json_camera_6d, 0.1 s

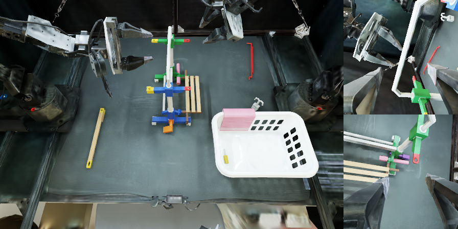R 98 -244 616, -62 24 74, -15 -97 20, 46. L -63 -188 575, 100 3 3, -5 71 70, 59. Camera 674, -2 -50 -87
{"right": {"position": [0.098, -0.244, 0.616], "rotation": [-0.770, -0.012, -0.638, -0.147, -0.969, 0.196], "gripper": 0.046}, "left": {"position": [-0.063, -0.188, 0.575], "rotation": [0.003, 0.699, -0.715, -0.046, 0.715, 0.698], "gripper": 0.059}}

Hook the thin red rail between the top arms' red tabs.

{"right": {"position": [0.117, -0.249, 0.643], "rotation": [-0.798, 0.106, -0.593, -0.232, -0.963, 0.139], "gripper": 0.045}, "left": {"position": [-0.070, -0.186, 0.571], "rotation": [0.030, 0.605, -0.796, -0.075, 0.795, 0.601], "gripper": 0.060}}
